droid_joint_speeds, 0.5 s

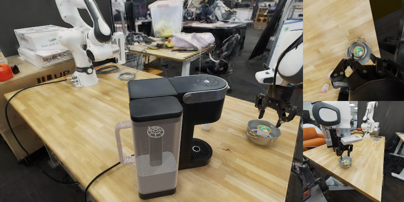R joints 7 11 -21 -150 12 159 -105, 408 -116 91, -2 0 -100, -98 17 2, 66. Camera 261 594 515, 69 -53 -50, -62 -79 -2

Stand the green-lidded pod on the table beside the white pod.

[0.00, 0.00, 0.00, 0.00, 0.00, 0.00, 0.00, 0.25]
